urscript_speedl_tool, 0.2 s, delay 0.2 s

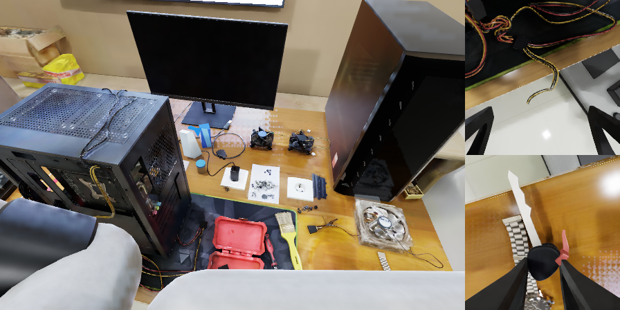R 360 628 84, -1 100 0, -89 -1 45, 30. L -339 569 121, 29 86 41, 82 0 -58, 88. Base. Camera 661, 0 72 70, 100 0 0

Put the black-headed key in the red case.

speedl(in_tool([0.023, 0.157, -0.068, -0.02, 0.04, 0.20]), a=5) # right
rq_move(185) # right
speedl(in_tool([0.000, 0.000, 0.000, 0.00, 0.00, 0.00]), a=5) # left
rq_move(0) # left
set_base([0.000, 0.000, 0.00])
